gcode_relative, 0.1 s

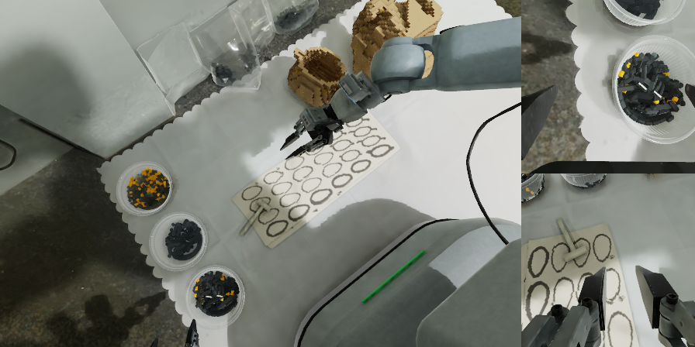R 373 -10 128, 10 76 -65, 98 -18 -6, 27. L 201 425 122, 50 -33 -80, -14 -94 30, 101. Camera 244 164 790, 18 -13 -97, -60 -80 0

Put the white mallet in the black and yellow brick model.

T1 G91 G1 X-5.8 Y11.7 Z-4.7 A0.3 B-0.4 C2.9 S25.5
T2 G91 G1 X0.0 Y0.0 Z0.0 A0.0 B0.0 C0.0 S101.4
